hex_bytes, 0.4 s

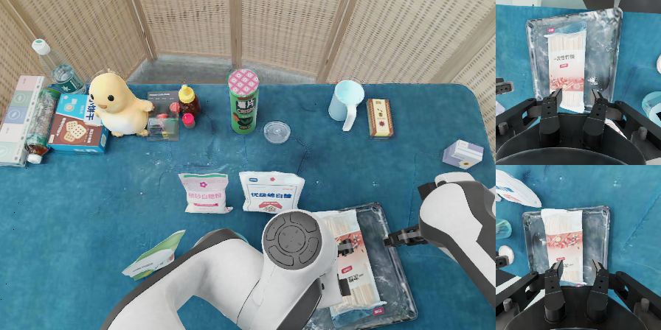R 325 715 107, -29 96 -3, 94 29 16, 46. L 150 710 75, 30 95 4, -94 30 -16, 46. Camera 872, 0 93 36, 100 0 0

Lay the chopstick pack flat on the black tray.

80A80880A80780D8027437FD80080E80B8017FC757
